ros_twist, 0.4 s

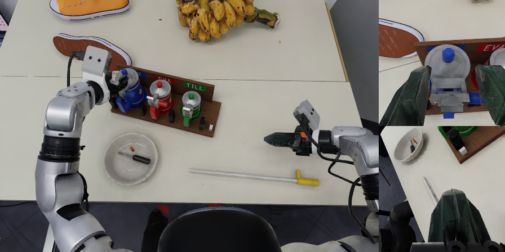R 271 -174 125, 27 82 -51, 67 -54 -52, 0. L 449 194 160, 76 -30 -58, -36 -93 1, 43. Camera 79 30 678, 39 -2 -92, -5 -100 0

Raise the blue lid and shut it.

right_twist: {linear: {x: 0.000, y: 0.000, z: 0.000}, angular: {x: 0.00, y: 0.00, z: 0.00}}
right_gripper: {position: 0.000}
left_twist: {linear: {x: 0.034, y: -0.009, z: -0.021}, angular: {x: -0.02, y: 0.00, z: 0.02}}
left_gripper: {position: 0.044}
